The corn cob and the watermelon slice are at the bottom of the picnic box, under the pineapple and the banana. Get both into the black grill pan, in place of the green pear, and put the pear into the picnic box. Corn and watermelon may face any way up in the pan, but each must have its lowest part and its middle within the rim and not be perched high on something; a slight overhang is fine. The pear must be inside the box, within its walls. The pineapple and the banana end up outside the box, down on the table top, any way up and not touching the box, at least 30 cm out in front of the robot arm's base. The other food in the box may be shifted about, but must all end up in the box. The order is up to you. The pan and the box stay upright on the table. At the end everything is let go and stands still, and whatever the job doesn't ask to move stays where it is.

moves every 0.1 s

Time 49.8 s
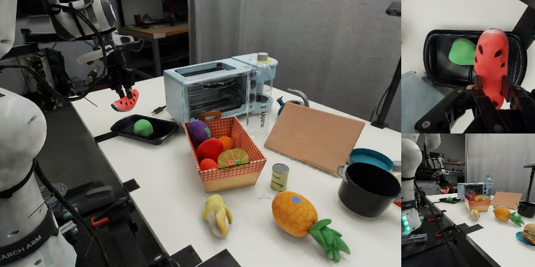C530 R429591478521596482413527542033e427475382

R506501506500502494490
R506500505500502494490
R506499505500502494490
R506499504501502494490
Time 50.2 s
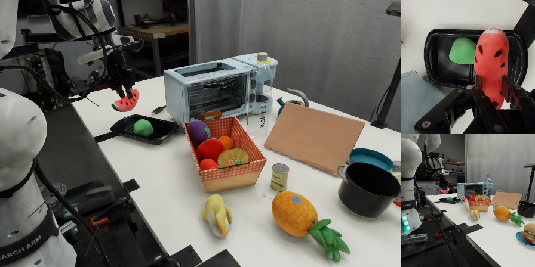C530 R430591479522596481414528542033e427475383

R505500504501501496490
R503500503
R503500501
hold
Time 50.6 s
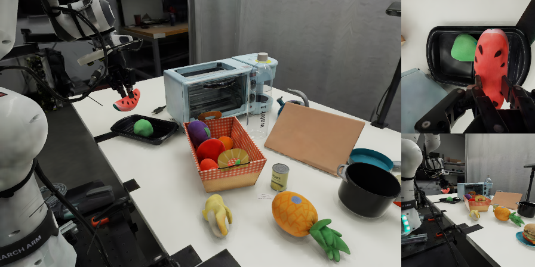C530 R431591480525595482415530543033e426476384

hold
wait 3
R495507502
R491515505
R488525508500501500490
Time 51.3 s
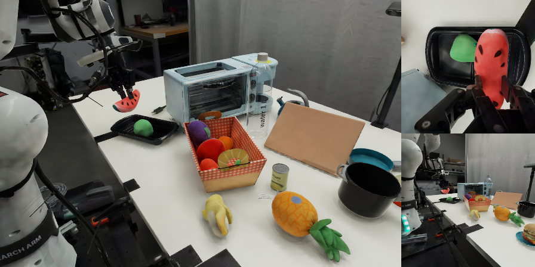C530 R430592479525595481415531543033e426477385

R486532510
R490527510
R493527510
R497524510
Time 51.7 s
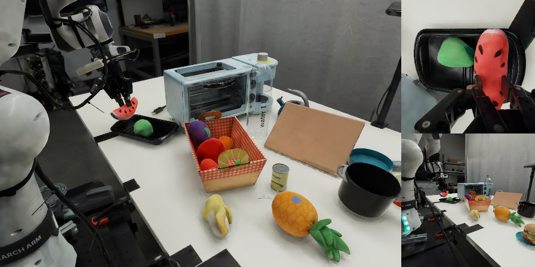C530 R427600480526594480416532543033e426481389

R498522509
R498519508
R498516507
R498514507
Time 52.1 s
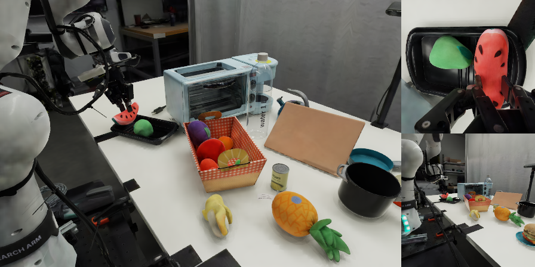C530 R427605481526594479416532543033e426483391

R498513506
R498512506
R499512506
R499512506
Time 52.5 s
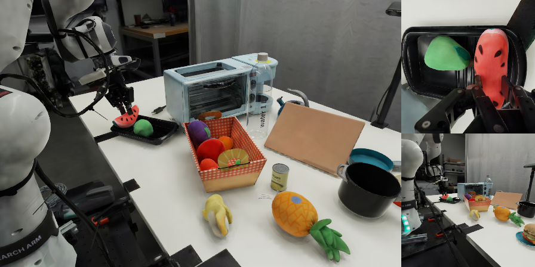C530 R426608481526594479416532543033e426485393

R499510506
R499507506502500501530
R499505506502500501530
R498503506502500501530
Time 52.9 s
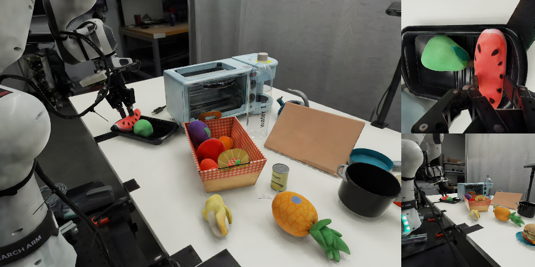C530 R427610481525594479416532543042e426485393

R498503505502500501521
R498503504502500501511
R499503503
R499502502
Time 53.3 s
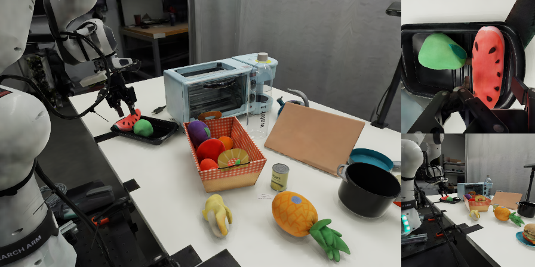C530 R426610482525595480416531544063e426486394

hold
hold
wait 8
R497487501
R493474504
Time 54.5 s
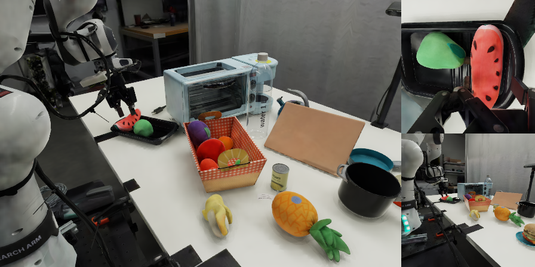C530 R426610483525595482416531544063e426485393

R494456503500501500526
R496442499500501500526
R506443488500505500523
R515451479500507500513
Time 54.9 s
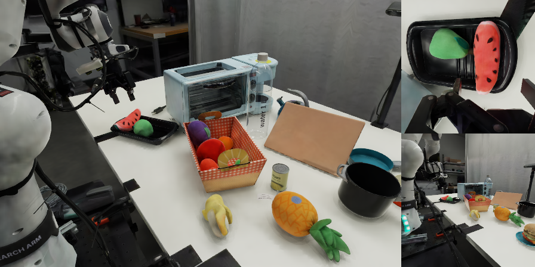C530 R426597485526595484417530547087e424481389

R525464469500509500500
R533475461500510500500
R533482459500510500500
R532485458501510501500
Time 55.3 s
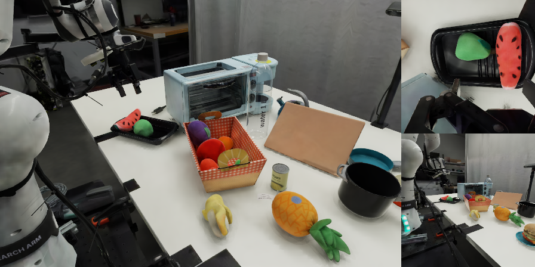C530 R436590478525595482422531555089e425474382

R530486458502511501500
R530486456503511501500
R521488464503508501500
R520489463503508500500
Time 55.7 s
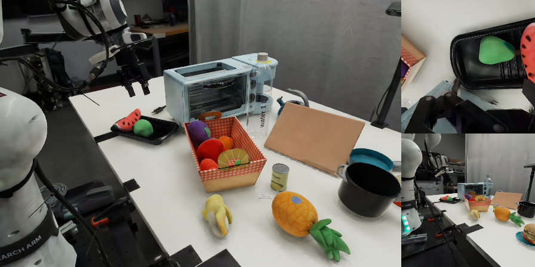C530 R445587469524595482428530563089e426468374

R520490460503509500500
R523490456503510500500
R519492463503508501500
R519492462503508501500
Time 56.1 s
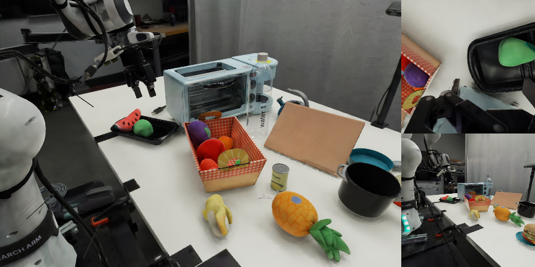C530 R453585460524595482434529570089e425464367

R520493460504509501500
R523494456504510500500
R517494463503508500500
R519495463503509500500
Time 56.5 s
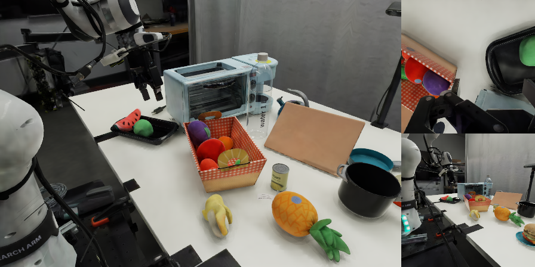C530 R460584450523596483441528576089e424461360

R520495463504509501500
R525496461504510501500
R520496467504508501500
R522496468504509500500
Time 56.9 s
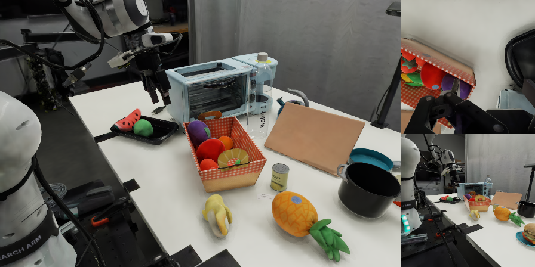C530 R468584441522596484449526582089e424459354

R524497468504509500500
R528498465504510500500
R523498471503508500500
R525498472503508500500
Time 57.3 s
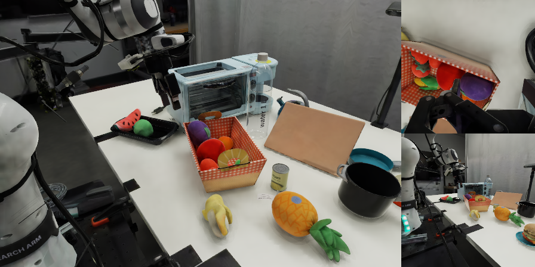C530 R477584433522596485457524587089e424458349

R527498472503508500500
R532499470503509500500
R526499475503507500500
R528500476503507500500
